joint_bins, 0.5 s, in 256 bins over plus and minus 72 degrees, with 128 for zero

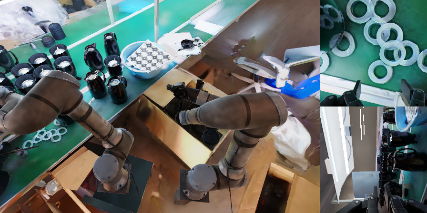R joints -78 -106 -135 55 147 84, 436 -40 321, 36 93 -5, -1 -5 -100, 16. L joints -13 -116 -98 -56 90 188, 264 793 71, 0 0 -100, -93 36 0, 73. Camera -191 -29 1045, 56 3 -83, 9 -100 2

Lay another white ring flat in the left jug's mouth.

128 128 128 128 128 128 47 128 128 128 128 128 128 211
